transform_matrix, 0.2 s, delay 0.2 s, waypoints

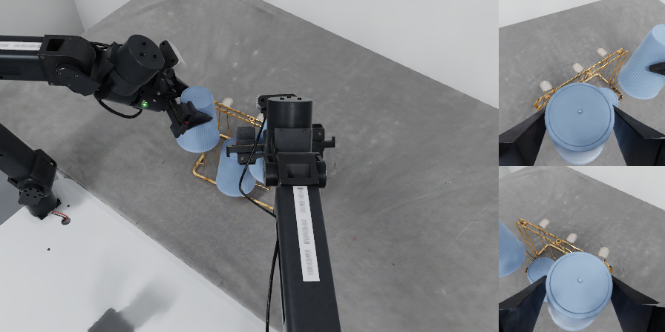R 285 -84 235, 58 49 -64, 65 -76 1, 65. L 257 68 241, 68 -35 -64, -46 -89 1, 64. Camera -170 -358 896, 47 34 -82, 60 -80 1
right matrix: 0.486 0.651 0.584 0.285 0.423 -0.759 0.494 -0.084 0.765 0.007 -0.644 0.235; gripper: 0.065
left matrix: 0.574 -0.458 0.679 0.257 -0.290 -0.889 -0.354 0.068 0.766 0.006 -0.643 0.241; gripper: 0.064

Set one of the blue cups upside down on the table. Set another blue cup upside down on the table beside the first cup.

right matrix: 0.436 0.719 0.542 0.228 0.476 -0.695 0.539 -0.075 0.764 0.023 -0.645 0.250; gripper: 0.023
left matrix: 0.492 -0.631 0.600 0.218 -0.397 -0.776 -0.491 0.057 0.775 0.003 -0.632 0.252; gripper: 0.023
